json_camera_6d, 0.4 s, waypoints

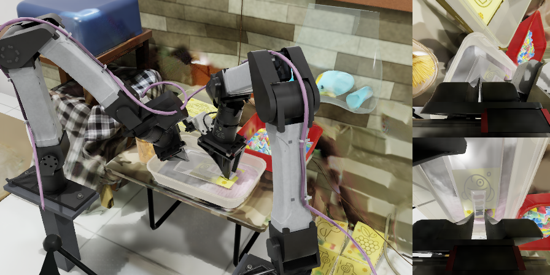R 55 83 1118, -17 77 62, 56 -44 70, 26. L -56 49 1158, 41 23 88, 85 -44 -29, 0. Camera 721, 1 -83 -55
{"right": {"position": [0.055, 0.083, 1.118], "rotation": [-0.810, -0.464, 0.359, 0.562, -0.438, 0.702], "gripper": 0.026}, "left": {"position": [-0.056, 0.049, 1.158], "rotation": [-0.319, -0.870, 0.376, 0.852, -0.437, -0.287], "gripper": 0.000}}

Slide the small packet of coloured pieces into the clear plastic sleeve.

{"right": {"position": [0.057, 0.082, 1.118], "rotation": [-0.811, -0.462, 0.360, 0.563, -0.445, 0.696], "gripper": 0.038}, "left": {"position": [-0.058, 0.052, 1.159], "rotation": [-0.313, -0.872, 0.377, 0.858, -0.430, -0.281], "gripper": 0.000}}
